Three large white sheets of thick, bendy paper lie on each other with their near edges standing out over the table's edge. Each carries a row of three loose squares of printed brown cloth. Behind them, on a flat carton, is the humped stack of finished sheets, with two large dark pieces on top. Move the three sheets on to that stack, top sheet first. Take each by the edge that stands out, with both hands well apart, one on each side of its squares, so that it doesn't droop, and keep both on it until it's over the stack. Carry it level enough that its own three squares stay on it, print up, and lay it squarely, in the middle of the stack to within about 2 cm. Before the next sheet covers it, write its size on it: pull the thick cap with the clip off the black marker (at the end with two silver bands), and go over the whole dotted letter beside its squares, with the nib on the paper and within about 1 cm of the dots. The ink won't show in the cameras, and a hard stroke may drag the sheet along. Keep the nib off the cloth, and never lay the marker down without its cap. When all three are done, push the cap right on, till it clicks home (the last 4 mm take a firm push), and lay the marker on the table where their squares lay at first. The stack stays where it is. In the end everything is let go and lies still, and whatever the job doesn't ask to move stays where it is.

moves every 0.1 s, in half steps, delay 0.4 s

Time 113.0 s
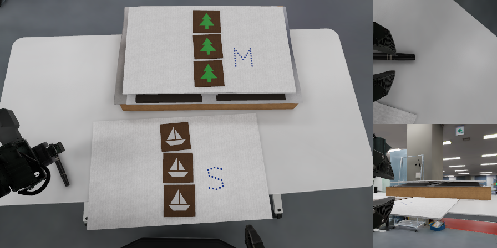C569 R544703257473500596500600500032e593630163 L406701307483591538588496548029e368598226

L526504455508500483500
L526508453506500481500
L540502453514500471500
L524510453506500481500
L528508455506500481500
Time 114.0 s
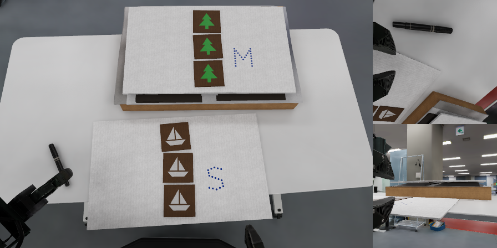C569 R544703257473500596500600500032e593630163 L425692288529571564570439536029e366584202

L526512455506500481500
L538502454516500472500
L526516453504500482500
L528516455506500481500
L538508454516500470500
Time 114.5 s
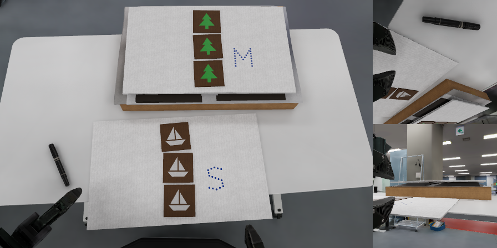C569 R544703257473500596500600500032e593630163 L433693278543558569556423530029e366586203

L528520455504502482500
L527522457506502483500
L536516456516500472500
L544532441512504469500
L536532450509504475500e530584518
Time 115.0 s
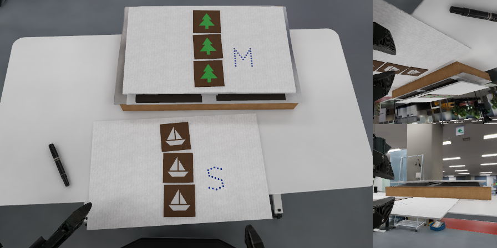C569 R544703257473500596500600500032e593630163 L442694268554538575537409520029e366597210

L529526463508502481500e528568503
L512516481505498491500
L512514485505500493500
L512512487505500491500
L514514486503500490500
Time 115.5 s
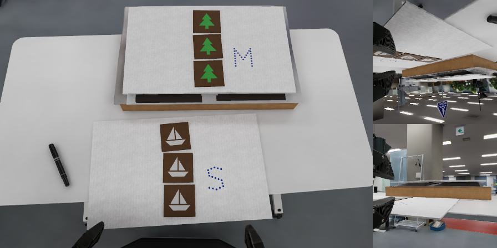C569 R544703257473500596500600500032e593630163 L450698257561516577515402508029e371615219

L510512487503500490500
L509510489505500493500
L507510491505500495500
L507510491503500494500
L507510491503500494500
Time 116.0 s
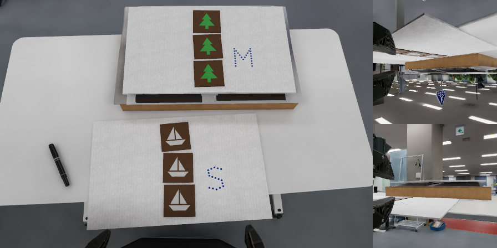C569 R544703257473500596500600500032e593630163 L453701253562507578506400504029e376624219

L507506495
hold
hold
hold
hold
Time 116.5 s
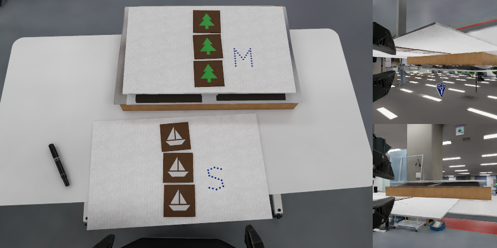C569 R544703257473500596500600500032e593630163 L455703251563501578501400500029e379630219

R500514500 L498514502
R500528500 L500528504
R500540502500500502495 L500540504
R500544504500500502495 L499542506
R499540506 L500540504
R499522506 L500524502
R499514512 L501514508500502498493
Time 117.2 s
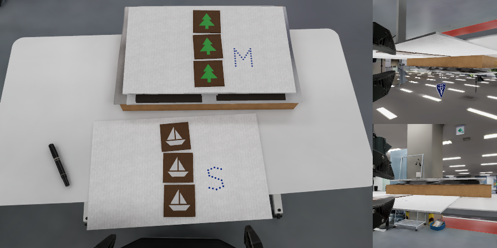C569 R544707256472500596500600500031e591632164 L455707251562501578500400500029e381633219

R498512514 L500512516500500498493
R500510516 L498510520502500500495e503502494
R501508512 L500506514e499500492
R499506512500500500493 L497504512
R499504512500500500493 L497502512
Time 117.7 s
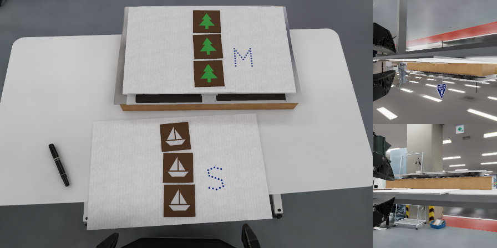C569 R543714258472500596500600500028e588638167 L455714252563501578500400501027e385637219

R498502514500500500495 L498502514
R498502514 L498502516
R499502510500500500479 L499500512500500500476
R500500504500500500479 L499498506500500500476
R500502500500500500486 L500498502500500500484
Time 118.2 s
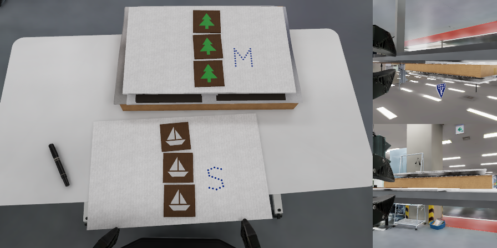C569 R543715261472500596500600501022e587639169 L455716256563500578500400500023e386638219

hold
hold
hold
hold
hold
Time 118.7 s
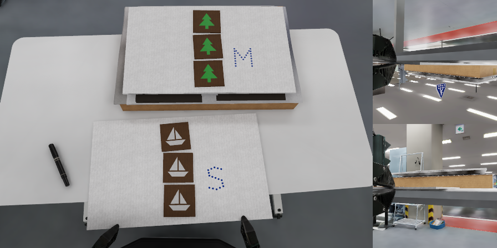C569 R543716263473500596500600500003e587640169 L455716257563500578500400500003e385637220

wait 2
R500476498 L500478500
R500452496 L498454498
R501420492 L501420494
R501400490 L501400492
R504394502 L503394504
R508396517 L508398519
R513424540 L513424544e471444486
R514452554e518484504 L515454558e483464494
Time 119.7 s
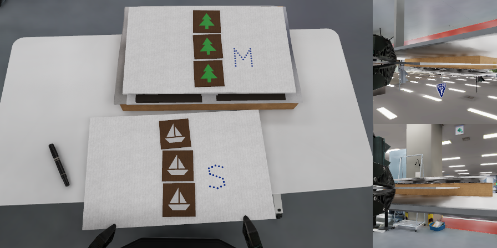C569 R543704262473500596500600500003e592634166 L455704257563500578500400500003e379630219

R517464562e511496507 L514464568
R511474542 L509476545
R511486546 L510486550
R513494560500502500498 L513496562500502500497
R517490573 L517490577
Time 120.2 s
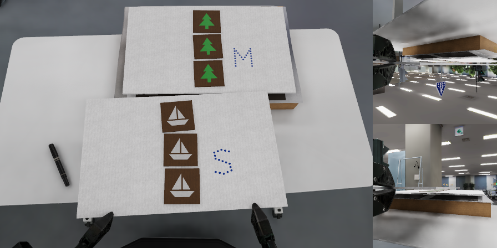C569 R546687270473500596500600500003e601623164 L457687265563501578500400501003e371616217

R512488552 L512492554
R512490552 L512494552
R515496562 L515498562
R519490575 L519492575
R514492552 L514494552
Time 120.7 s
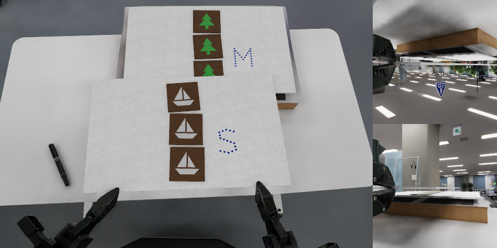C569 R549684283474500596500600500003e602626169 L460684279564501577500400501003e371614221

R512492550 L512494552502502500497
R515496560e493524523 L514498564
R517490575502502498498e490528529 L517492577
R514490552 L514492554e509514511
R512490552 L512494552e509514509
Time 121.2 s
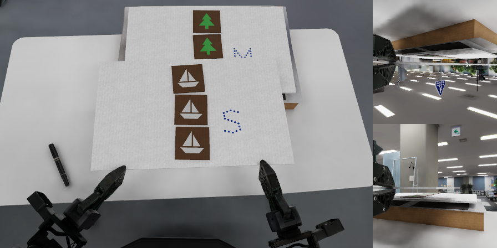C569 R552684297474500597500600500003e603631175 L464684293564501577500400501003e373616225

R515496562 L515500560
R517492573 L517496573502502498497
R512490552 L512494552
R512490552 L512494552
R515496562 L515498562
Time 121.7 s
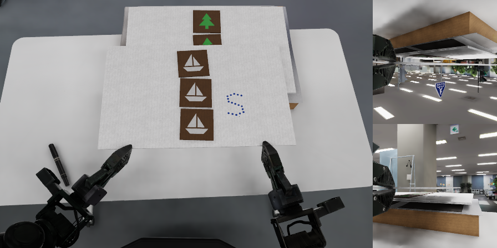C569 R555684311475501597500600499003e602636182 L467684308564501576500400502003e375619230

R517492573502502500498e485526542 L519492575
R512492552e486520529 L512494554
R512492552 L512494552
R515494562 L517498562
R517490573 L519494575502502500497
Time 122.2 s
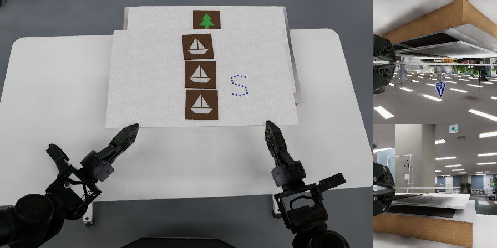C569 R559683325475501597500600499003e601640191 L470683323565501576500400501003e379622237

R512490552 L512494552e520516517
R510492550502502500498 L510496552e522518515
R512498554 L512502554
R513496556 L514500554
R510494548 L513498546
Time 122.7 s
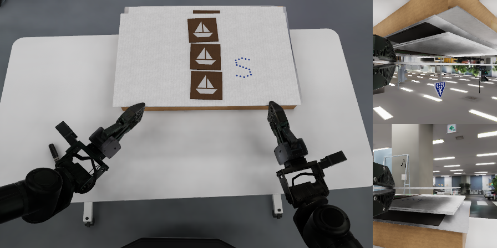C569 R563683339476500597500600500003e599645201 L474682338566501575500400501003e385624244

R508496535 L508500535
R505504523498502500498 L505508523498502500497
R502512514 L504516513
R503514510496500500498 L503518508496500500497
R503512508 L503516506
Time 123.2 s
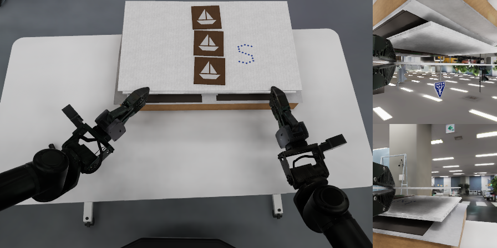C569 R565683351476500597500600500003e597647210 L476683350566500575500400500003e390627249

R503510508498500500498e489506505 L503516506496500500497
R501512508 L503516504
R503510508498502500498 L503514506
R503504506 L503510504498500500497
R501500504 L502504500
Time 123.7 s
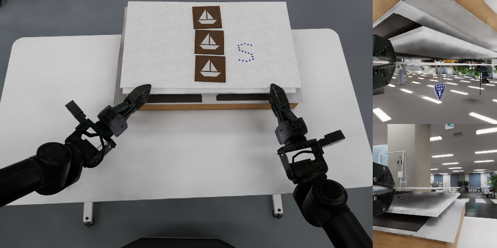C569 R566686354476503597500600497003e596647213 L477686353566502575500400503003e393629252

hold
hold
hold
hold
hold
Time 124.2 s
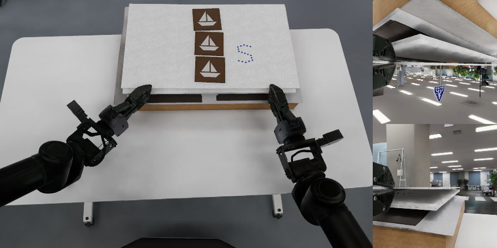C569 R566688355477504597500600496003e594649214 L477688354566503575500400504003e395629252

R502498502500500500514 L502502500500500500514
R500498500498500500508 L502502500500500500507
R500500500498500500506 L502500500500500500505
hold
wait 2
R518504488 L483504490
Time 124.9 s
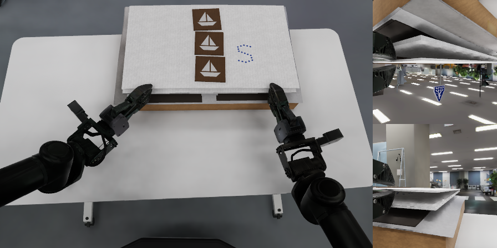C569 R566688355477504597501600496010e594648214 L478688354566503575500400504010e395629252

R531506480 L468506480
R541506461 L456508460
R545504447 L456504444
R531506457 L469504456
R515494463501500490500 L464504463492500515500
R501480462506498483500 L456500462486500529500
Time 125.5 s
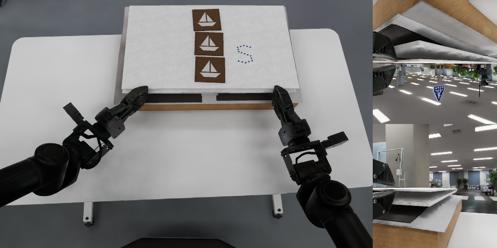C569 R570688352477504597500600496010e596647212 L474688351566503575500400504010e392628250

R497478457507498479508 L442492463486500533507
R493480457505500476508 L449490459486500533507
R485482462505500476510 L446492461486498533509
R478484465505500478506 L449492459486500533506
R470484468505500478506 L448492461486500533507
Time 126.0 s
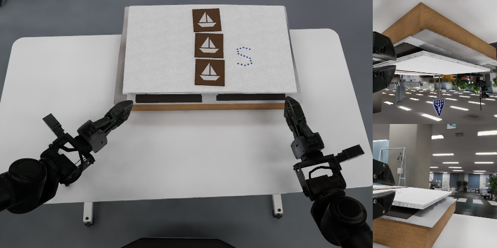C569 R576686342477503597509600499011e602643203 L462690340564518574514402512010e381620242

R463486471505500478500 L448494465486500533505
R455488474505500478505e485506474 L448496465486500533507
R450488478505500478500e481510477 L446498467486498533505
R448488480504500480505 L446500467486500535506
R448486480505500478500 L447502469486500535500
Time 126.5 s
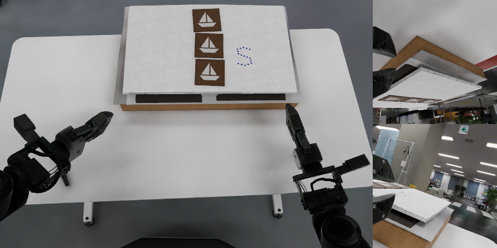C569 R572680334479503598531595504022e603640196 L448691330553548570544414526021e371606232

R446486481505500478505 L447500475488500533505
R446488481504500480500 L447504473486500533500
R448488482506500481505 L445506475486500533500
R448486482507500479500 L446506477488500533500
R448486482505500478505 L444510477486500533500
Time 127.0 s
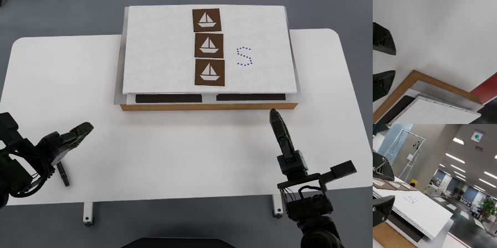C569 R561677329480502598551586508028e600642192 L433694321533572561568437538029e367598224

R448484482504500480500 L445514475486500533500
R452484484506500483505 L448512482488500531506
R459488487506500485500 L460512485489500525506
R467490490503500488500 L467510490491500521500
R480492496 L482504498497500512500
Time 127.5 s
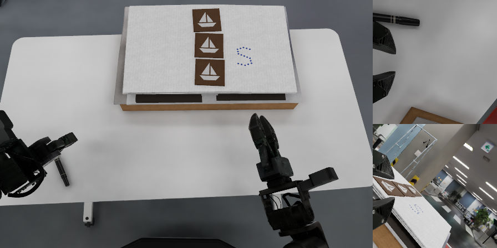C569 R548674324481502598568572512033e596644190 L417697313507587549582467546032e367596223

R482492496500500496500e487506492 L486504498497500510500
R482492496503500492500e487506490 L480504496495500511500
R485494494503500494500 L482504496497500510500
R488498497500500496500 L484504498497500508500
R487498494500500496500 L487506494497500508500
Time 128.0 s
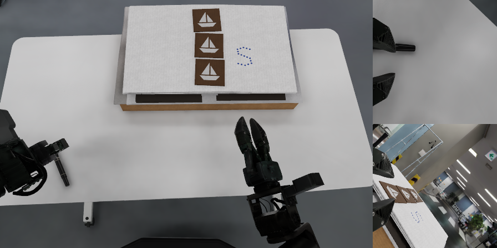C569 R541671322481501598576564515037e594646189 L408700309490590542587487548037e367597225

R487496494500500496500 L486504496497500508500
R486496496500500496500 L488504497497500508500
R486496496500500496500 L488504497497500508500
R490498497 L494502499
R494498499
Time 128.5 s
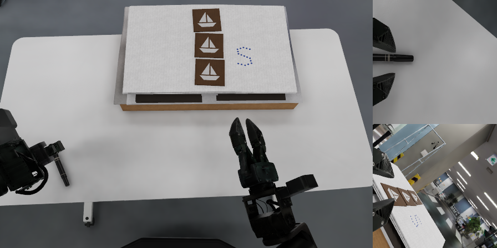C569 R538670321481500598579559516037e592647188 L404701307483591538587496549037e367598226

hold
hold
hold
hold
hold
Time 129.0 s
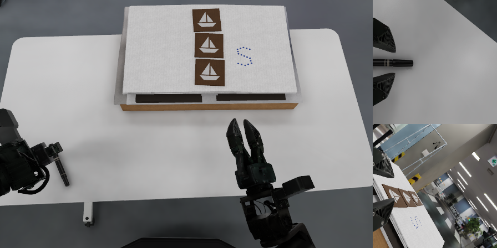C569 R536670320481500598580557516037e592647188 L402702307479591537587500549037e368598227

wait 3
L497518508
L492534513
L491542511500500500492
L491538509498500500492
L493532507498500500494
L495524507
L496522503
L498516502
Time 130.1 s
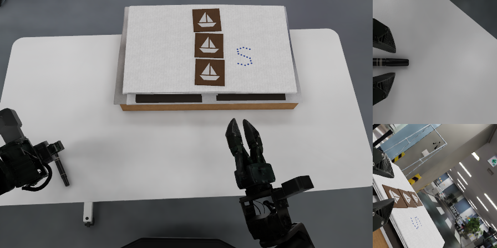C569 R536670320481500598580557516037e592647188 L401708310479590538587500549034e369601229

L498514502
L498514504
L498516504
L498516502
L498510500500500500469
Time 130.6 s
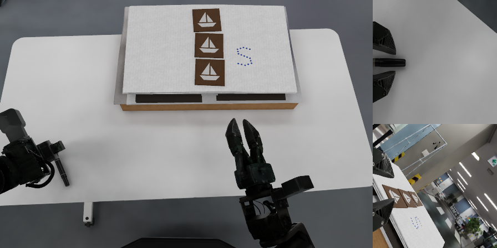C569 R536670320481500598580557516037e592647188 L400713312479591537587500549030e370603232

L498504498500500500469
L500502498500500498479
L500502498500500498484
L499502496500500500484
L499502496500500500484
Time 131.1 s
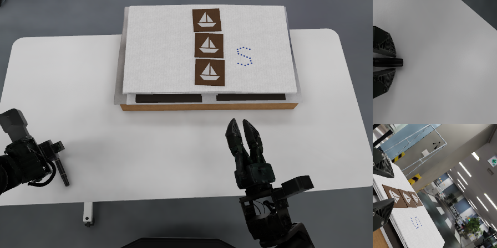C569 R536670320481500598580557516037e592647188 L399715313479590537587500548019e371605233

L499502496
L500502496
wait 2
L508476501497496496490
L516452502497492490490
L534414520500486482490
L547394526499480478490
L572396537501480474490
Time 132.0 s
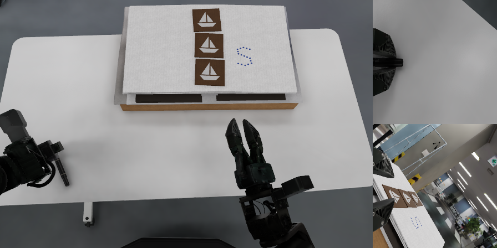C569 R536670320481500598580557516037e592647188 L400715312480591536587500549016e371604233

L586410539501480474490
L585442533501484478490
L579462532502488482490
L574474523500488484490
L552480518501494488490
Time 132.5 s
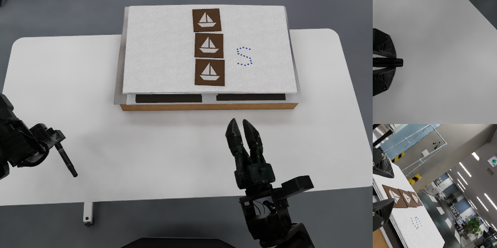C569 R536670320481500598580557516037e592647188 L411696314491595530577487563016e369599232

L550486518499494490490
L562488522499490488490
L577484526500490486490e524532535
L552488516499494490490e518526520
L553492514499492488490
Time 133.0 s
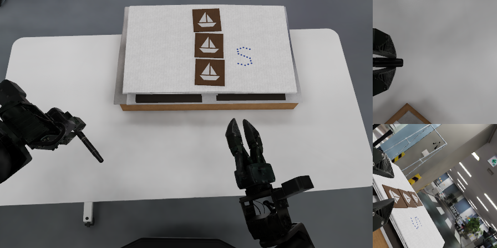C569 R536670320481500598580557516037e592647188 L428690318502596528567478571016e372602238

L560492519500488486490
L576488521498490486490
L550490516499492490490
L550490516499492490490
L562488520500490486490
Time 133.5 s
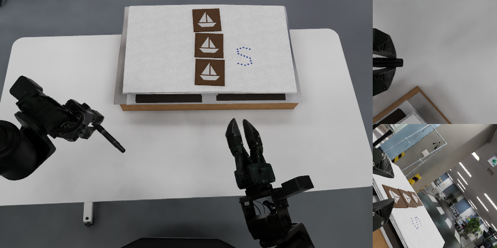C569 R536670320481500598580557516037e592647188 L443688322509596527559473576016e377607245

L578486522500490484490
L550490516499492490490e528530518
L551492514499492490490e530534516
L562492520497488488490
L576488519498490486490
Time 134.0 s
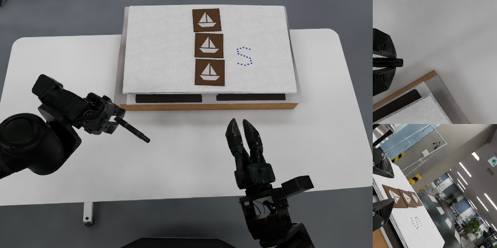C569 R536670320481500598580557516037e592647188 L456686325517595526550469581016e383612252

L551490514499492490490
L548490516499492488490e533530510
L562490520500490486490e545536514
L574488519498488484490
L551490514499492490490
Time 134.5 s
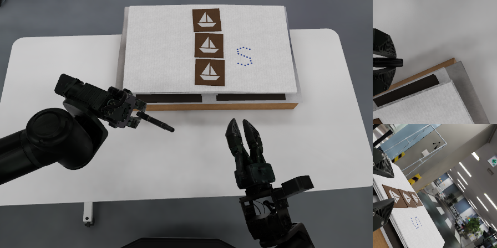C569 R536670320481500598580557516037e592647188 L473685329525593526539466586016e393620258

L548490516499492490490
L560490519497488488490
L576488519498488484490e561534513
L551490514499492488490e544528505
L549494512497492490490
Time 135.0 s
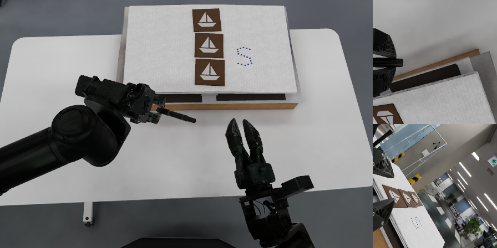C569 R536670320481500598580557516037e592647188 L487683332532591527528464589016e402626262

L558490521497488488490
L572486521498488486490
L549490514499492490490
L541492511499494492490
L537494513499492492490
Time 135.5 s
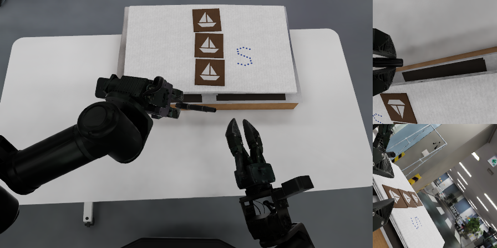C569 R536670320481500598580557516037e592647188 L501682336539588528517463591016e413632264

L537492511499494492490
L529494510499494492490
L523492511499494494490
L519494506
L517494506500498496490
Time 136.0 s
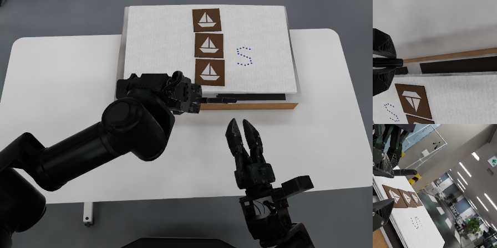C569 R536670320481500598580557516037e592647188 L514681339544585530508463593016e423634266

L515492508500498496490
L513494508499496496490
L515494508
L511494505
L505494505
